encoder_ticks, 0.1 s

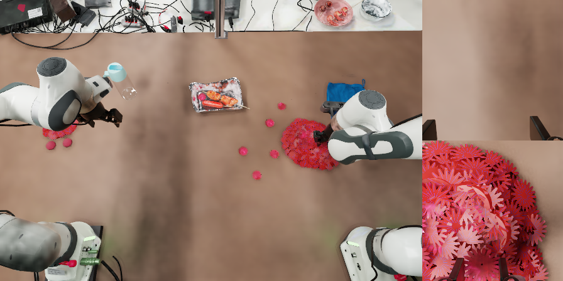R joints 5 3 11 -157 -2 160 21, 379 -408 66, 0 1 -100, -7 -100 -1, 35. L joints -14 -13 -2 -151 0 138 -17, 400 416 181, 0 0 -100, 1 -100 0, 87. Camera -2 4 1070, 36 3 -93, 2 -100 -2
2110,2077,2172,262,2027,3868,2287,35,1883,1897,2023,329,2048,3617,1857,87

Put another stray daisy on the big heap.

2112,2092,2172,279,2011,3862,2311,0,1883,1897,2023,329,2048,3617,1857,88
